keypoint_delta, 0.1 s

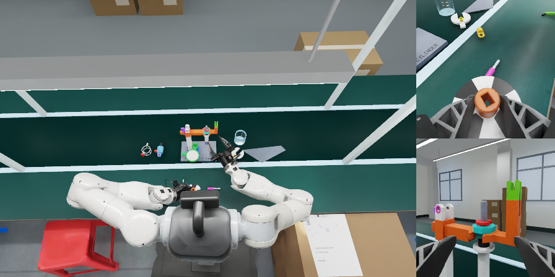R 21 1140 642, -51 -13 85, 86 0 52, 69. L -100 1268 406, 62 70 35, 51 -2 -86, 26. Camera 1395, -1 86 50, 100 1 0

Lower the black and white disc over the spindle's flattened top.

R502495496496498499504498503 L508450543490499518517497475
